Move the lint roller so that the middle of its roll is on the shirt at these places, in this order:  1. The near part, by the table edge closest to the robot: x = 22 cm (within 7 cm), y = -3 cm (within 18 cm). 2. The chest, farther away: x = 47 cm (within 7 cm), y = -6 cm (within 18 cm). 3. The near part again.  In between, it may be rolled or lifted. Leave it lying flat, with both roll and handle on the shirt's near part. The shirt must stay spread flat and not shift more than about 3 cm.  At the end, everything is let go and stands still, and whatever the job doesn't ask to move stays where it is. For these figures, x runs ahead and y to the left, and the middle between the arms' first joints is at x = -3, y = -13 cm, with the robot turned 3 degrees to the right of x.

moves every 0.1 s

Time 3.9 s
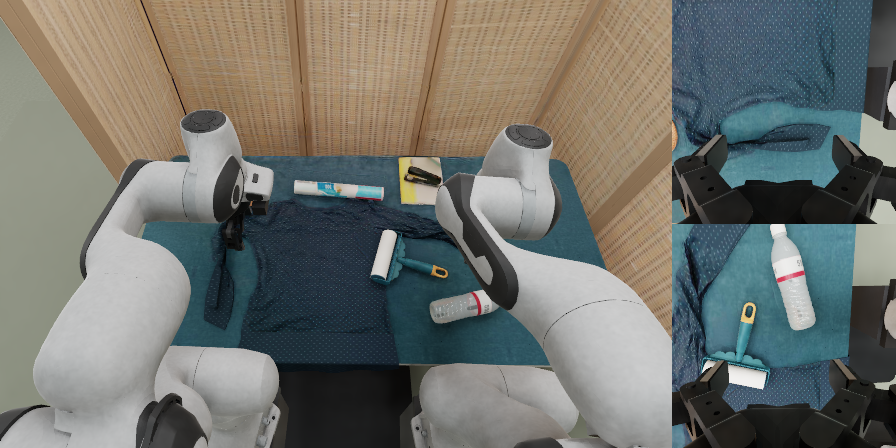C557 R572699366497600500494500400085e566613248 L449699374500600501495501400085e441613256

R496512506500502500500
R492525512500503500500
R489534516500504500500
R489532516500504499500
R490527515500504499500
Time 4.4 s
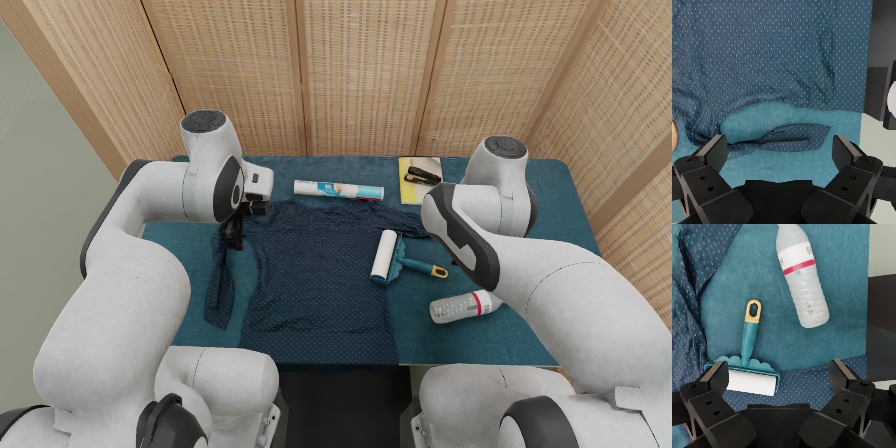C557 R569710371497600500489500401085e565609257 L449699374500600501495501400085e441613256

R489529515500504500500
R490531516500504500500
R491530516500504500500
R490529516500504500500
R489529516500505500500
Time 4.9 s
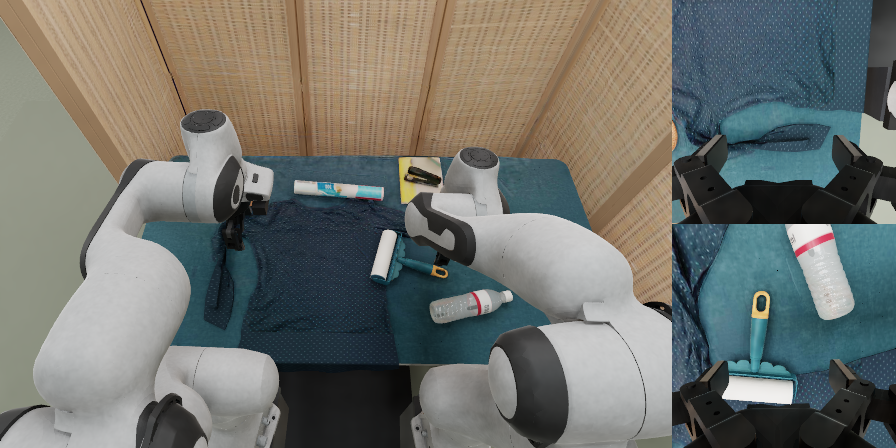C557 R564725378498600500482499402085e565605274 L449699374500600501495501400085e441613256

R489530516500505500500
R489530516500504499500
R494517510
R496514509500502500500
R496513508500503500500
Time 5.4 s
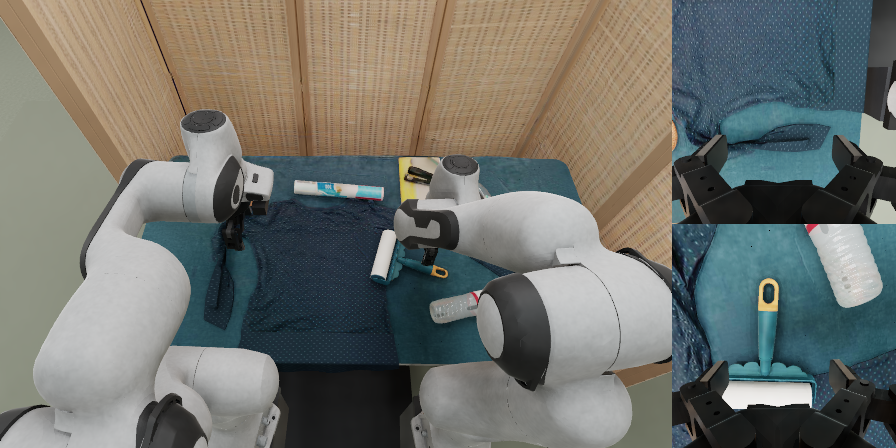C557 R560738384498600500475499403085e565605290 L449699374500600501495501400085e441613256

R494519510
R495514507
R498507506501501499500
R498506504
R497510505500502500500
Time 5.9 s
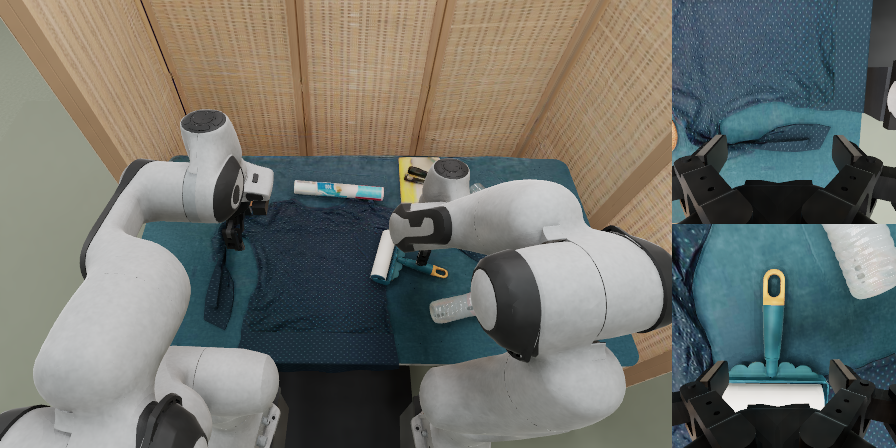C557 R557744387499600500473500404085e565606298 L449699374500600501495501400085e441613256

R498510505
R498507505
R498506504
R497507503500501500500
R498507504
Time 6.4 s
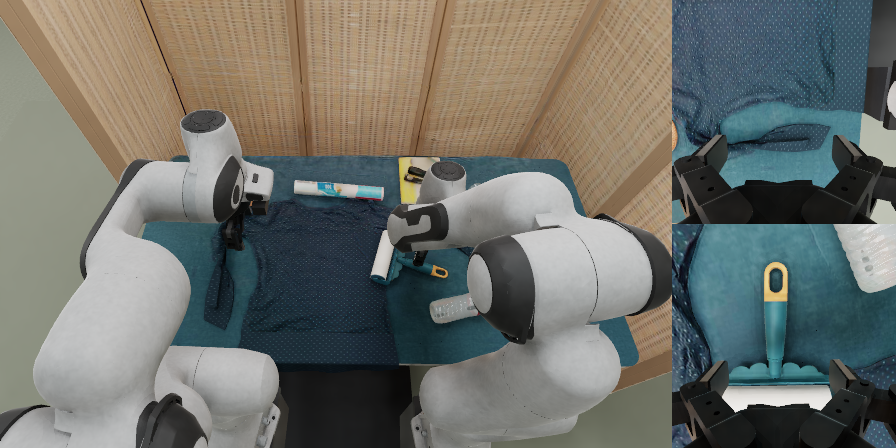C557 R557748389498600500471499404085e565607303 L449699374500600501495501400085e441613256

R499504503
R499501502
hold
hold
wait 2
R500510501
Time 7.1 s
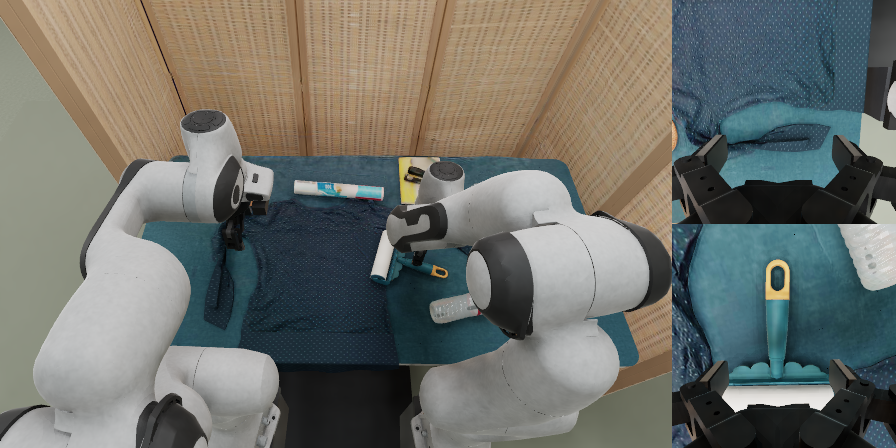C557 R556748389499600500471499404085e565608305 L449699374500600501495501400085e441613256

R499520501
R499528502
R499527502
R500524502501500499491
R500524502501500499491
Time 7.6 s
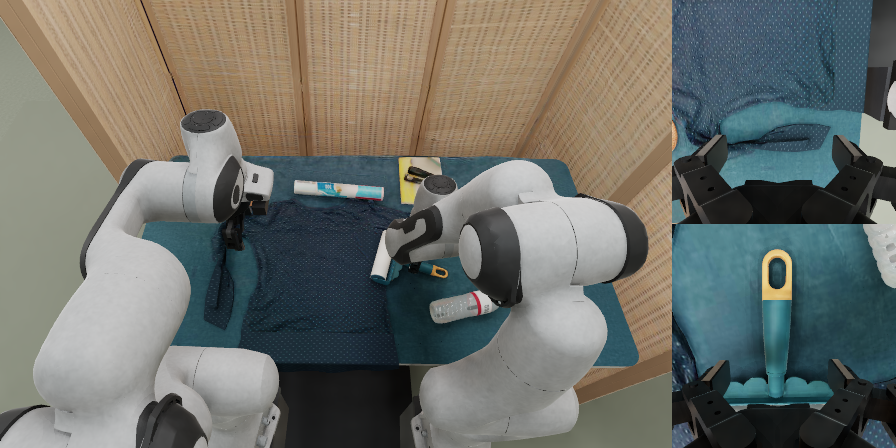C557 R556760390499600500471499404083e565611315 L449699374500600501495501400085e441613256

R500524502500500500481
R501523502500500500488
R502516502500500500479
R500511501501500500488
R500504501500500500460
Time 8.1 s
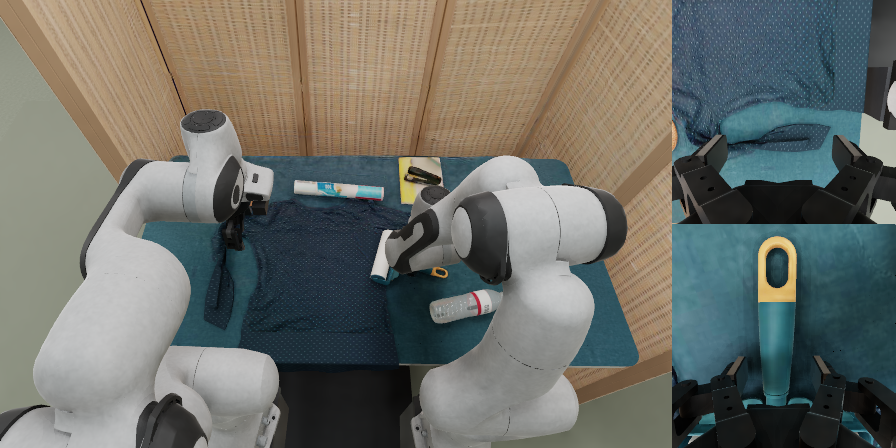C557 R556770390499600500471499404055e566616324 L449699374500600501495501400085e441613256

R501501501500500500460
R501501500500500500460
R501501500500500500460
R501501500500500500465
R500500500500500500474
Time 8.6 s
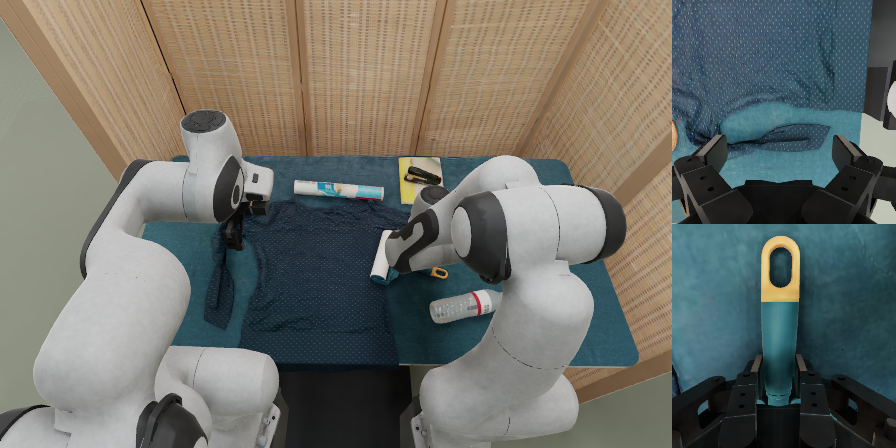C557 R556770390499600500471499404025e565616324 L449699374500600501495501400085e441613256

R501493500499500496475
R501485500498500492475
R500469500497500488475
R500459501496500487490
R502472500498501491490
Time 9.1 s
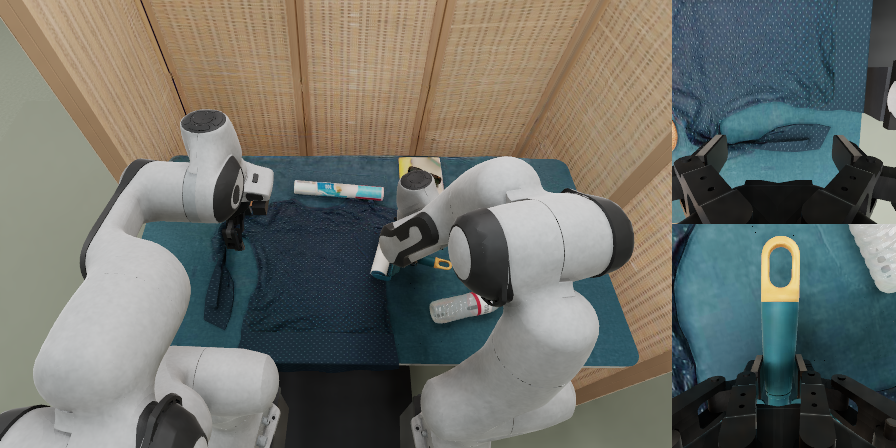C557 R555757390515599495471500404025e562612316 L449699374500600501495501400085e441613256

R501492501499501497490
R502507499
R502503500
R500497502
R500498500
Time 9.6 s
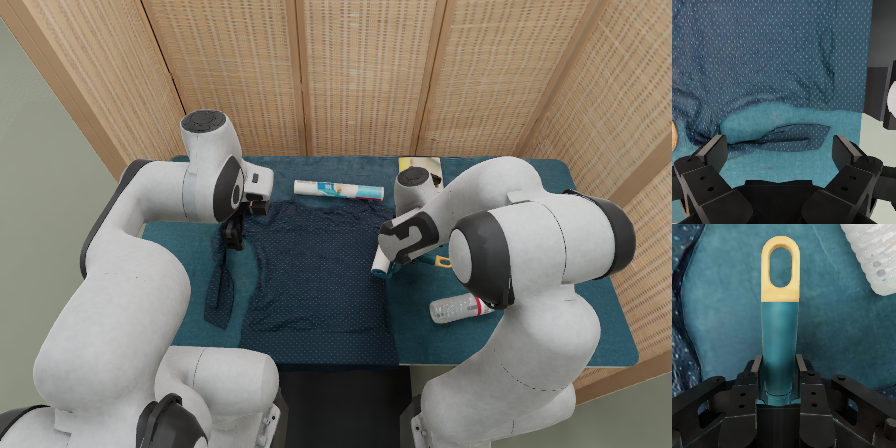C557 R556757390516599495470500404025e562611315 L449699374500600501495501400085e441613256

hold
hold
R489499492500499500490
R478499484500498500490
R471499477501496500490
R475499478501494500490
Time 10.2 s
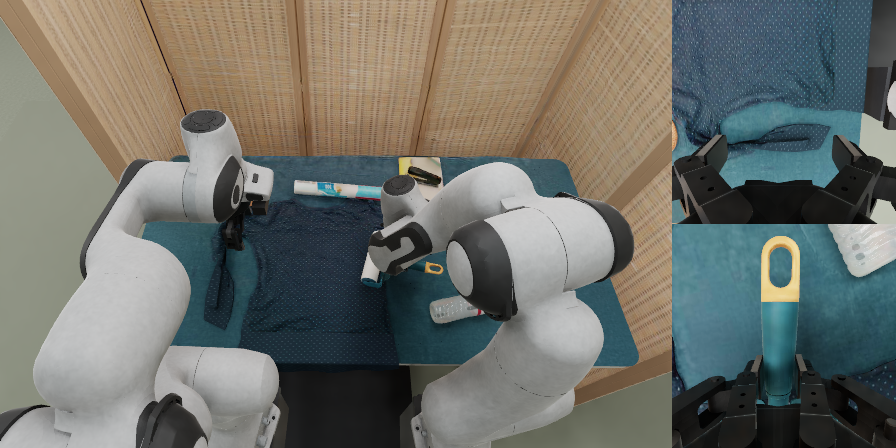C557 R548757384516599495474499403025e560610312 L449699374500600501495501400085e441613256

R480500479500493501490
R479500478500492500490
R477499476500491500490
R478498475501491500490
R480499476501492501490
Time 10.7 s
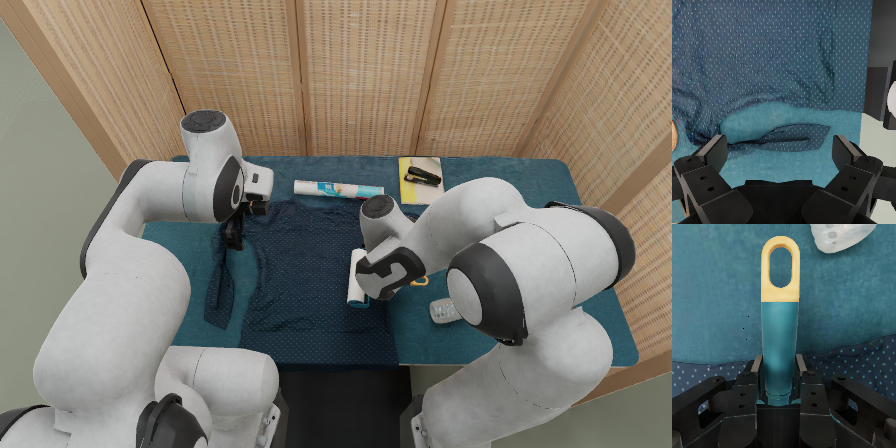C557 R535757372517599498491499400025e558608305 L449699374500600501495501400085e441613256

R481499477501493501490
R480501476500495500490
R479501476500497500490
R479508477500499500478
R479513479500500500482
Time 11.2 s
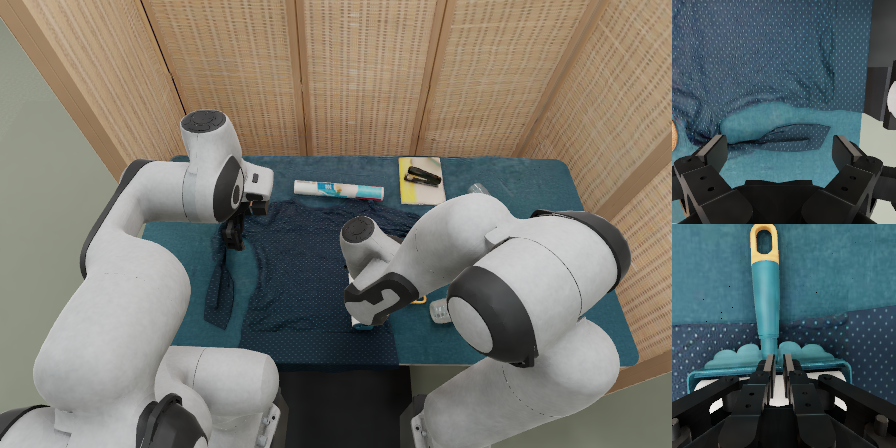C557 R524759360517599499498500400006e556607301 L449699374500600501495501400085e441613256

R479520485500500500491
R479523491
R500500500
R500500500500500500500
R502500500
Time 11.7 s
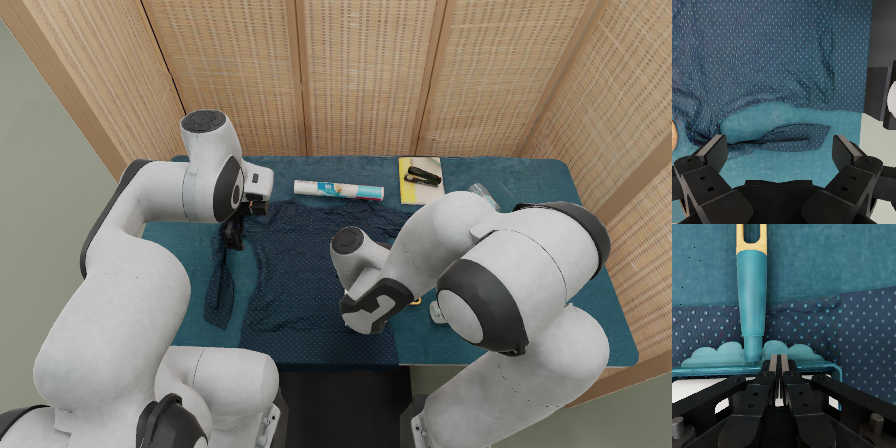C557 R521763357518598500498500400001e554609305 L449699374500600501495501400085e441613256

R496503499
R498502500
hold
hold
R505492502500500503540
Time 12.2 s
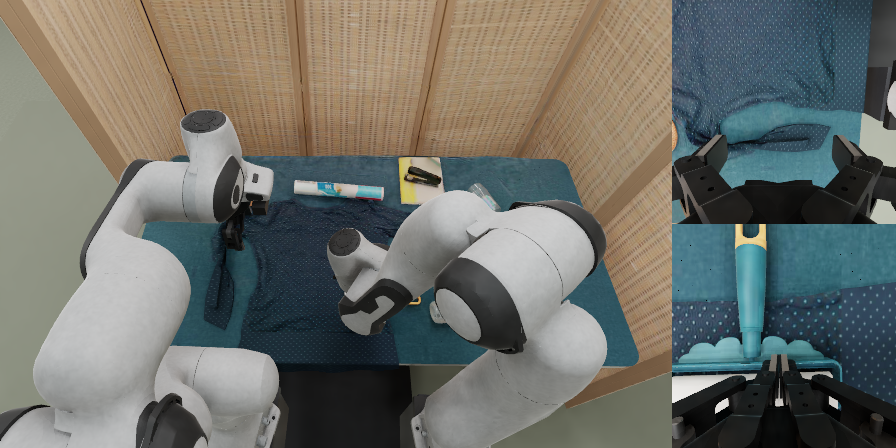C557 R520763357517598500498500400003e554609305 L449699374500600501495501400085e441613256

R509482504500500505540
R518481507500500507540
R521488507499499507540
R522502509499499507540
R522507510500500507540
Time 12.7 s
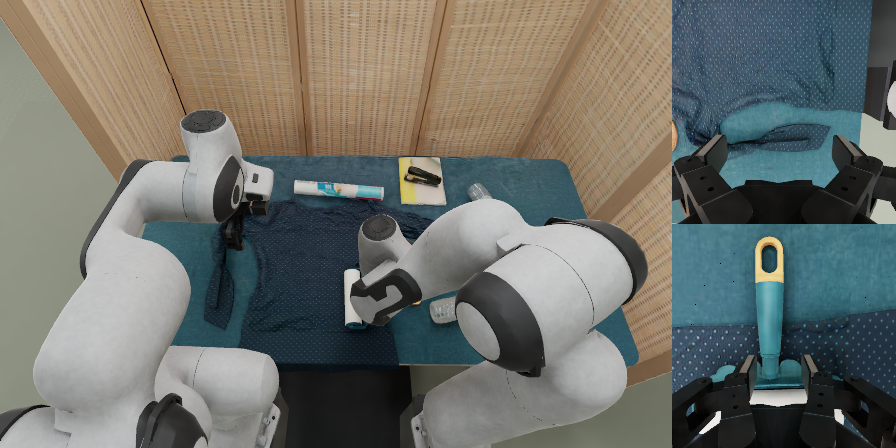C557 R528757361507600500499500400039e559606298 L449699374500600501495501400085e441613256

R516515507500500507537
R510522504499499507528
R503525502499499504507
R500524501
R499515501501500500480
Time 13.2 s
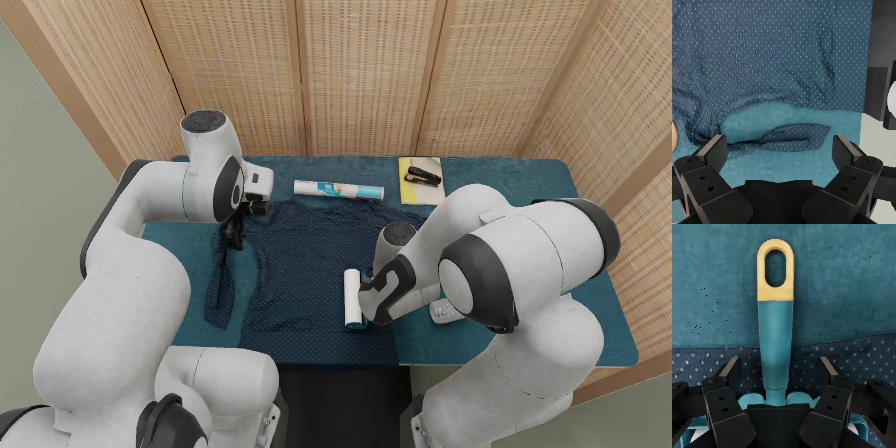C557 R533768363499600499500499400063e557610310 L449699374500600501495501400085e441613256

R500510501501500500488
R500504501500500500460
R500501500500500500460
R499500501500501500460
R500500500500501500460
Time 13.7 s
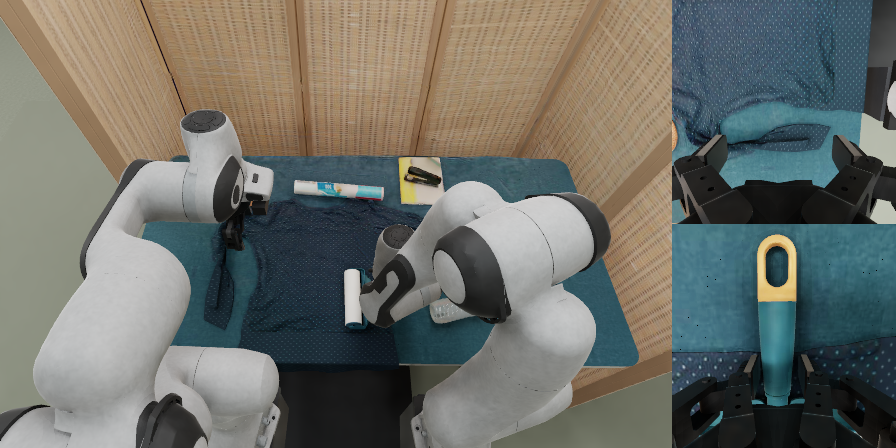C557 R533770363499600500499499400030e556611313 L449699374500600501495501400085e441613256

R500500500500500500466
R500500500500500500475
R500493500500500496475
R501485500500500492476
R500474499500500488490
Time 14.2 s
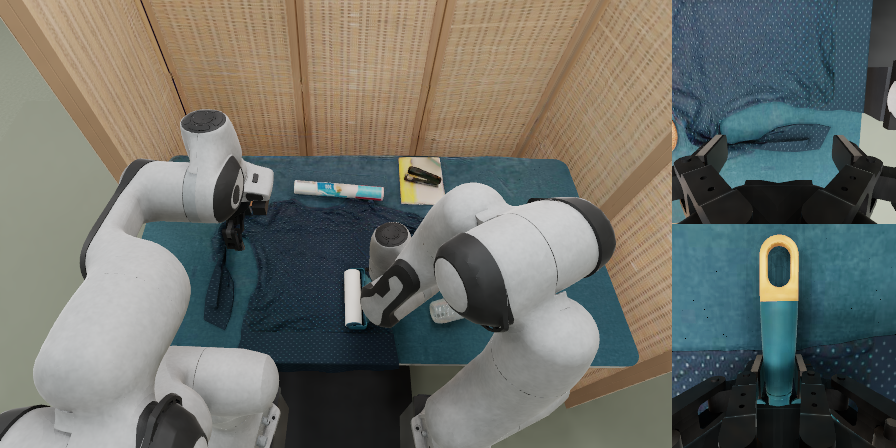C557 R533767363506600499499499400025e556610310 L449699374500600501495501400085e441613256

R500469500501500486490
R501481501500500491490
R500494501
R501503500
hold
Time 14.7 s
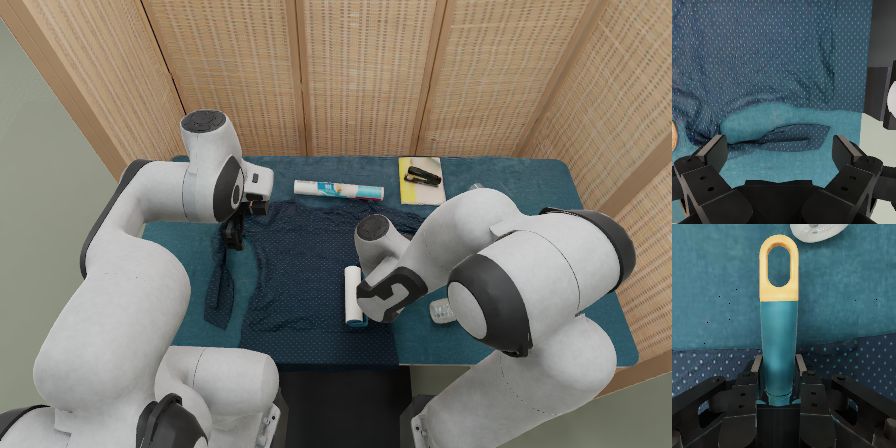C557 R533760363517599499499499400025e557608303 L449699374500600501495501400085e441613256

hold
hold
R488500494
R478502489
R472506484
R476510485500502499490
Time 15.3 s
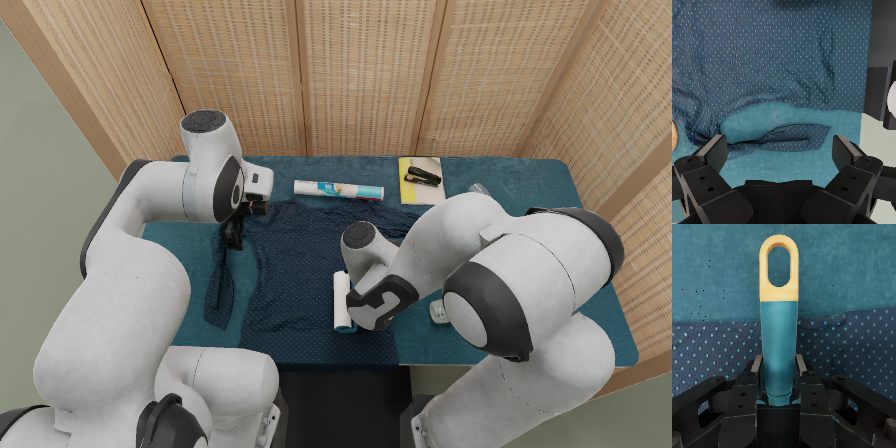C557 R525761358516599499499499400025e555608303 L449699374500600501495501400085e441613256

R478514490
R476516494
R477511498
R480506501
R481502502
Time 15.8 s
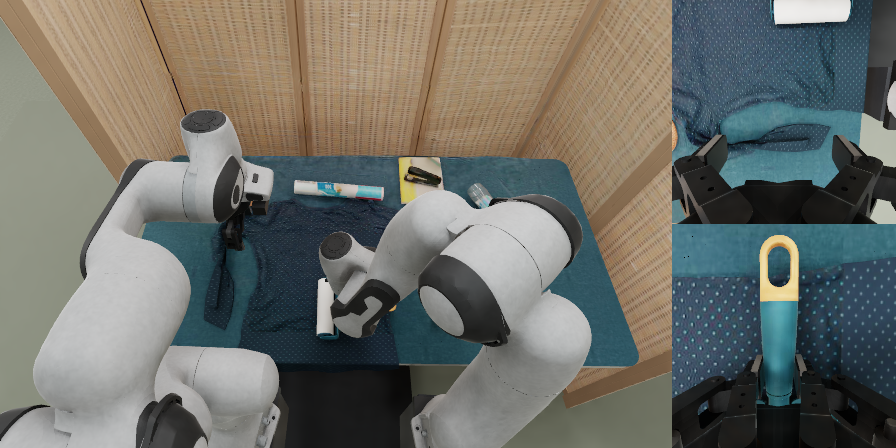C557 R513766356516599499498500400025e548611309 L449699374500600501495501400085e441613256

R480503500
R479504500
R479504500
R480495507
R481487513
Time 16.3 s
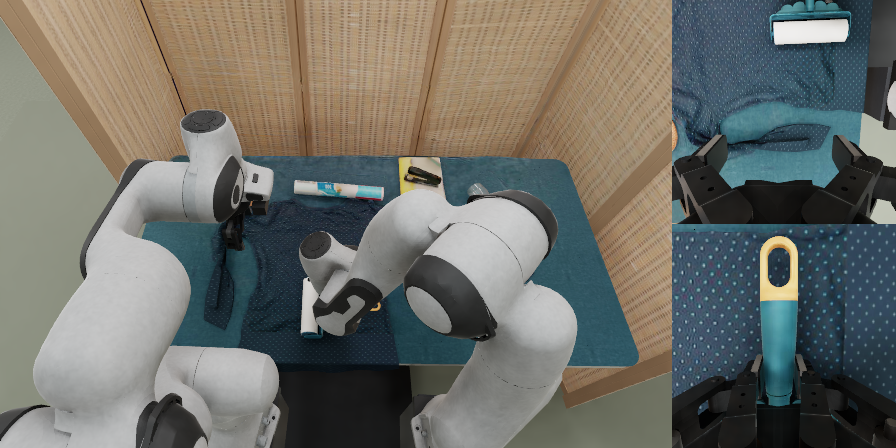C557 R503766358516599499498500400025e544613311 L449699374500600501495501400085e441613256

R486483523
R491487526
R495495529
R495499530
R496501531
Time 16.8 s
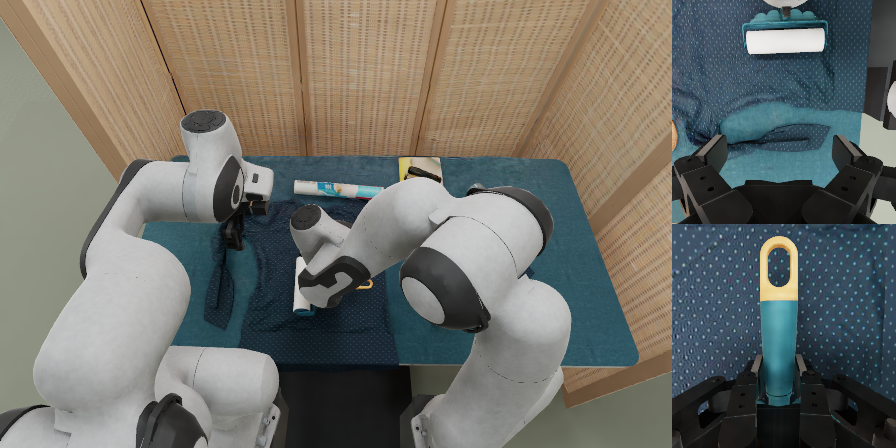C557 R499761372517599500498500400025e544615315 L449699374500600501495501400085e441613256

R497501531
R499501532
R500501532
R502501532
R502501531
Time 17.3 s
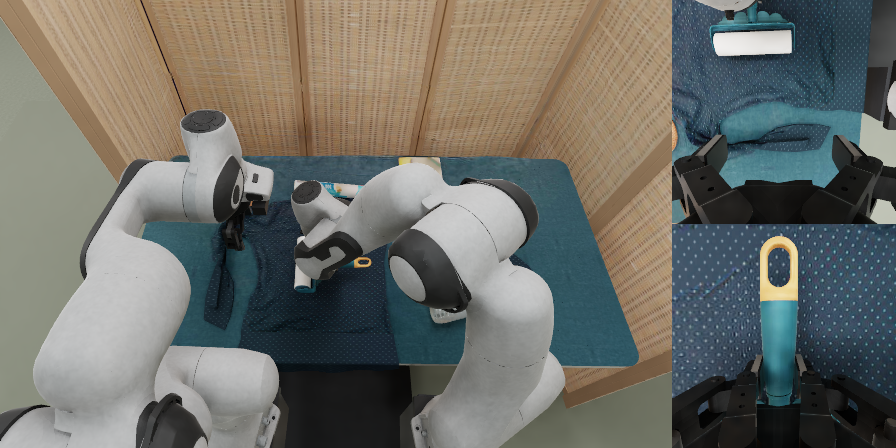C557 R499761388517599500498500400025e542619322 L449699374500600501495501400085e441613256

R503502531
R504502531
R507506530
R509509529
R513515523
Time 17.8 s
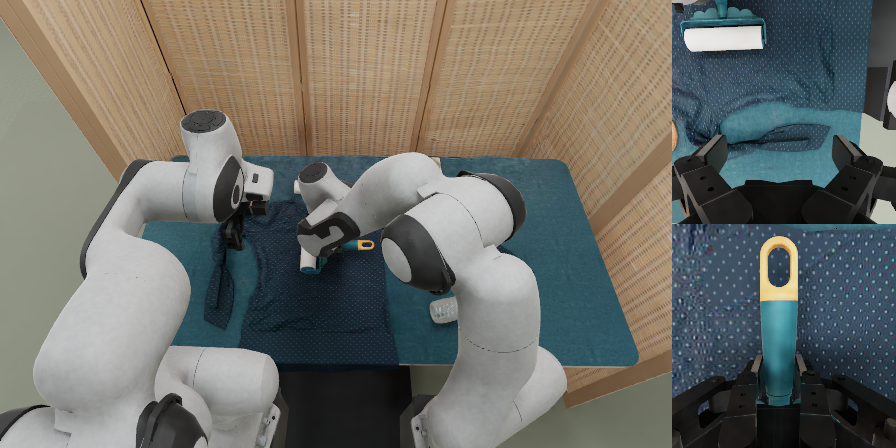C557 R502764403517599499498500400025e541624330 L449699374500600501495501400085e441613256

R517517519
R520512510
R520506504
R521502500
R522503499
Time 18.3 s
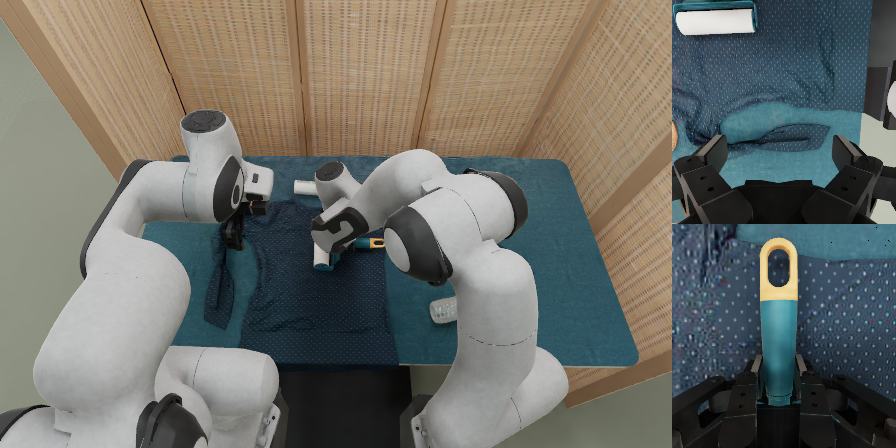C557 R512768407517599499498499400025e543626333 L449699374500600501495501400085e441613256

R522503500
R522503500
R518494491
R514485482
R504482472
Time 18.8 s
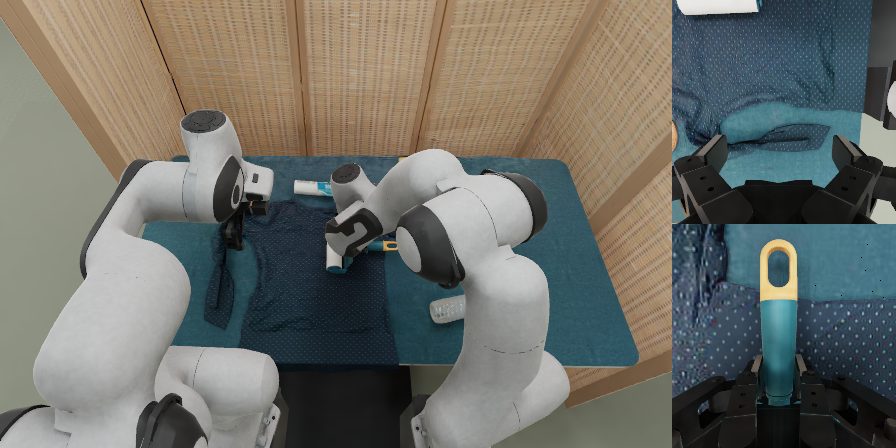C557 R521765402517599499498499400025e547622329 L449699374500600501495501400085e441613256

R496486469
R490496468
R489499469
R490500470
R489500470
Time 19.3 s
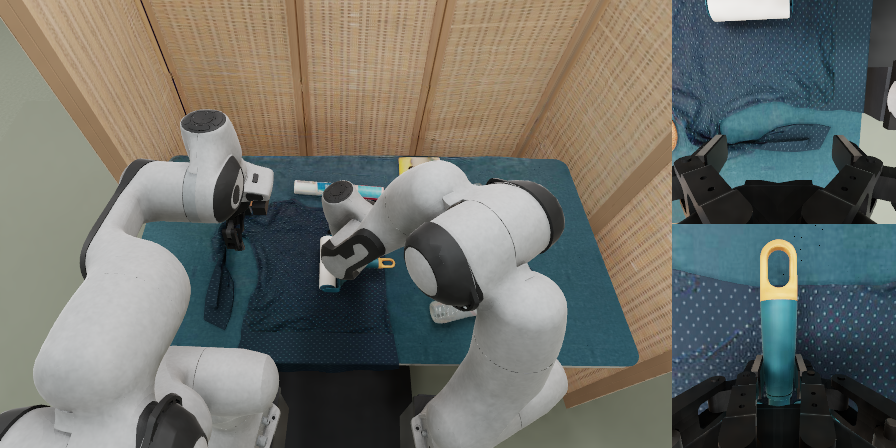C557 R515762386517599499498499400025e547616320 L449699374500600501495501400085e441613256

R487500471
R486500471
R486500471501500501490
R486501471501500502490
R485503472500500504490
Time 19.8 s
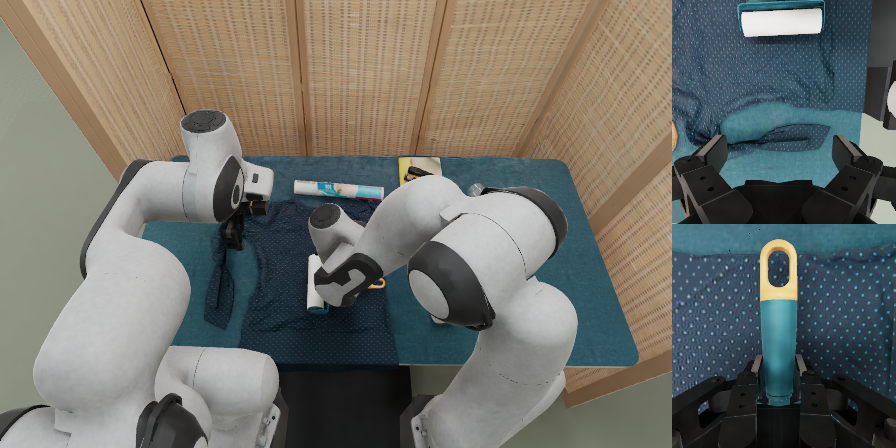C557 R507763370515599499498500400025e547613314 L449699374500600501495501400085e441613256

R484504472500500504490
R490502484
R492504486500501502490
R491507489
R489509484500500502490
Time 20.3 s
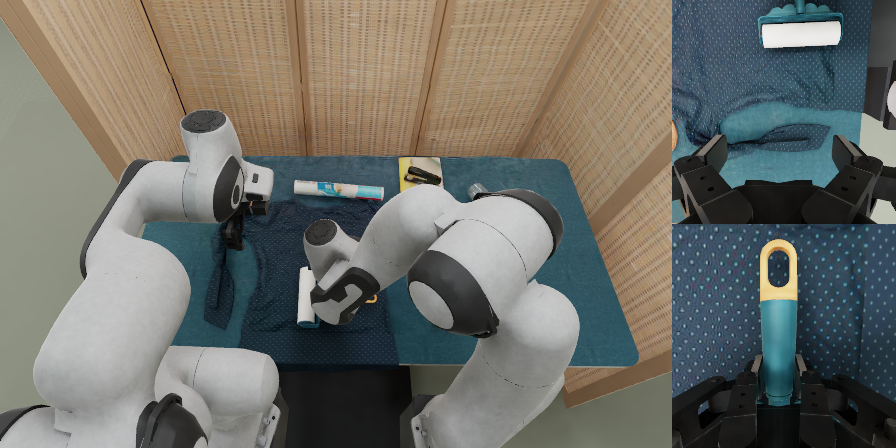C557 R501765361510599499498499400025e545613312 L449699374500600501495501400085e441613256

R492506490
R495505496
R496506498
R494507496
R493506496
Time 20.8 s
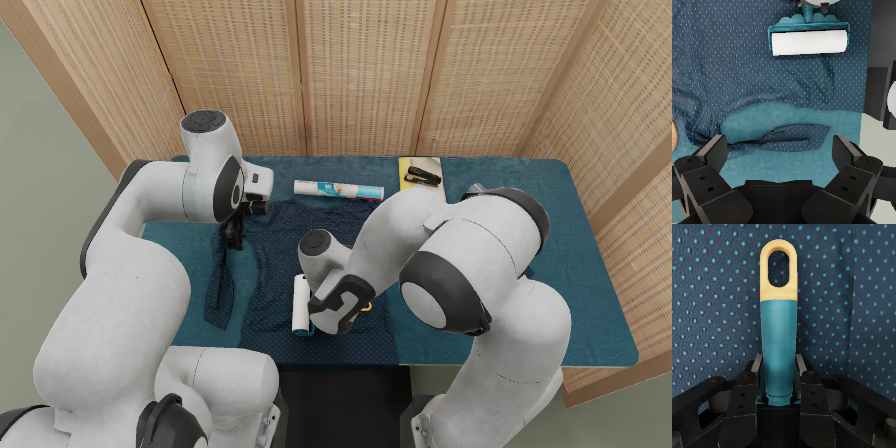C557 R498768358510600499498499400025e543614313 L449699374500600501495501400085e441613256

R495504497500500501490
R495505497
R495506497
R496505497
R497502499
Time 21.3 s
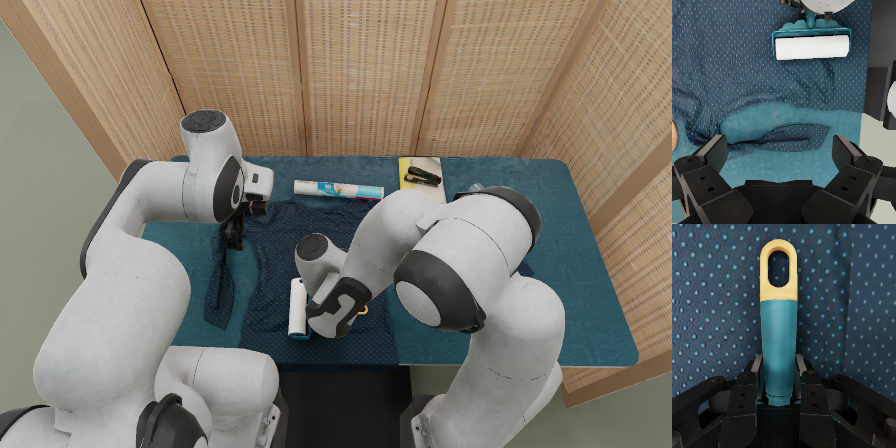C557 R495770356509600499499499400025e541615314 L449699374500600501495501400085e441613256

hold
hold
hold
R500501501501500500540
R500500501501500500540
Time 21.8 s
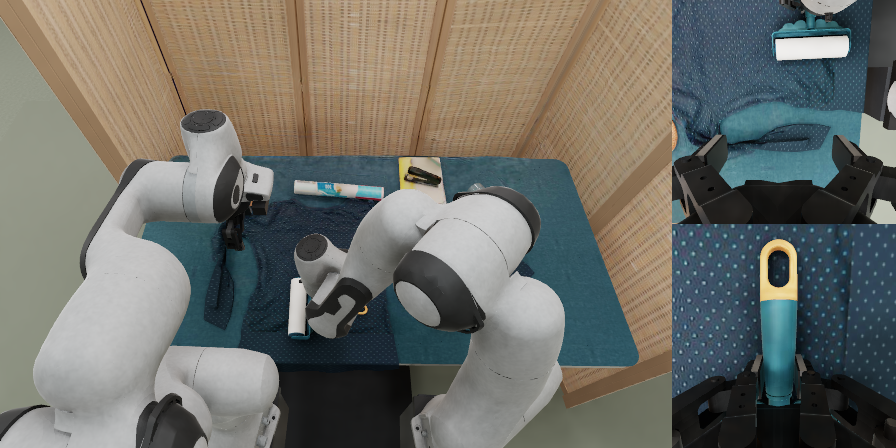C557 R495770356509600499499499400025e541615314 L449699374500600501495501400085e441613256

R500500500500500500540
R501499499500500500540
R501488499500500502540
R501477499500500503534
R501463502499500505525
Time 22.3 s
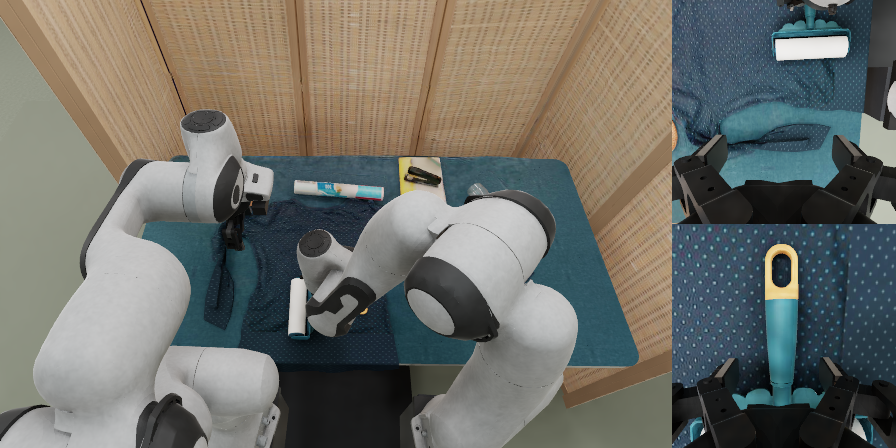C557 R495763357505600500498500400073e545612309 L449699374500600501495501400085e441613256

R501457503499500505516
R501454510499500505508
R502455514499500503500
R501476509
R500494503
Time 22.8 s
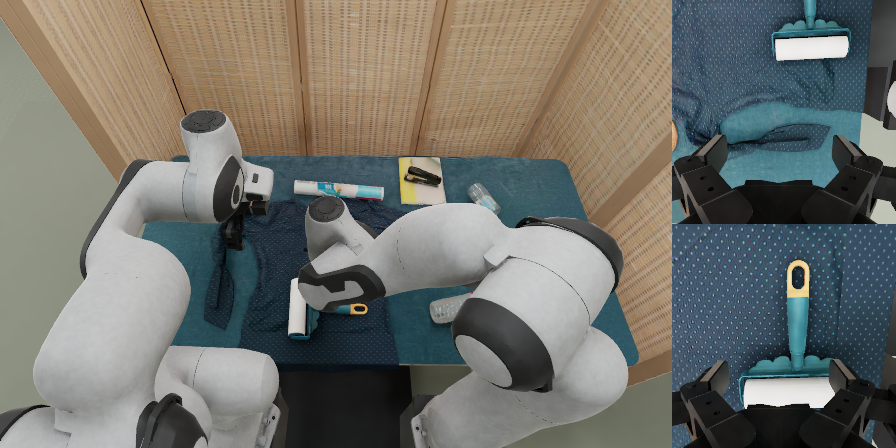C557 R495744363500600500498500400085e555606296 L449699374500600501495501400085e441613256

R499507497
R499503499
hold
hold
hold
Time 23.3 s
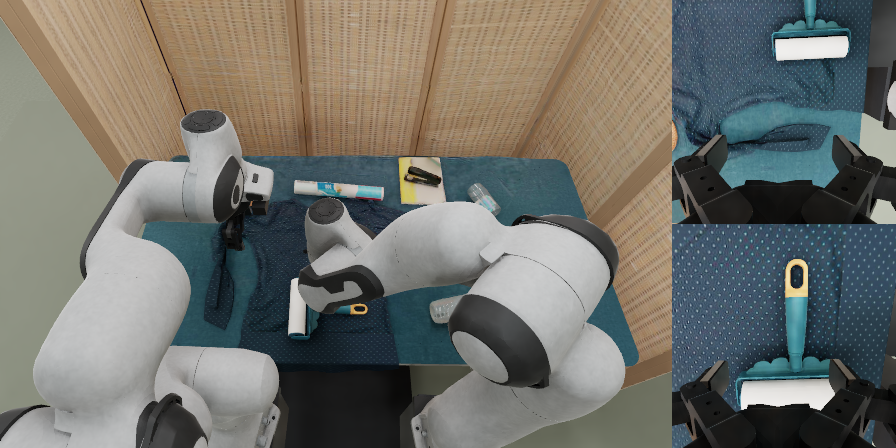C557 R495745362499600500498500400085e554607297 L449699374500600501495501400085e441613256

hold
hold
hold
hold
hold
